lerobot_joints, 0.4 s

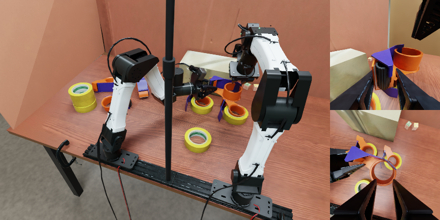R joints 17 94 98 -71 1 -1, 360 -154 259, 38 9 -92, 27 -96 2, 32. L joints -27 113 47 66 32 1, 399 -53 188, 51 -86 0, -86 -51 -1, 41. Camera -396 -123 733, 70 26 -67, 35 -94 0
{"right_j1.pos": 16.6, "right_j2.pos": 94.1, "right_j3.pos": 97.5, "right_j4.pos": -70.8, "right_j5.pos": 0.6, "right_j6.pos": -0.9, "right_grip.pos": 32, "left_j1.pos": -26.6, "left_j2.pos": 113.3, "left_j3.pos": 46.5, "left_j4.pos": 66.4, "left_j5.pos": 32.3, "left_j6.pos": 0.9, "left_grip.pos": 40}

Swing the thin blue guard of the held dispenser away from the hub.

{"right_j1.pos": 17.8, "right_j2.pos": 98.6, "right_j3.pos": 101.5, "right_j4.pos": -71.6, "right_j5.pos": 1.5, "right_j6.pos": 1.2, "right_grip.pos": 8, "left_j1.pos": -26.6, "left_j2.pos": 113.3, "left_j3.pos": 46.5, "left_j4.pos": 66.5, "left_j5.pos": 32.4, "left_j6.pos": 0.9, "left_grip.pos": 0}
